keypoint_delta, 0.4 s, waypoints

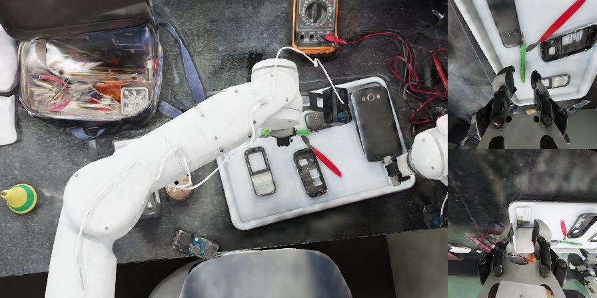R 352 1093 161, 0 100 0, -96 0 -28, 40. L 124 1099 246, 18 98 0, 3 0 -100, 31. Camera 1148, 0 98 18, 100 0 0

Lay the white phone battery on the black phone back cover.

R499538500495499499503499502 L496531498498500504499500495
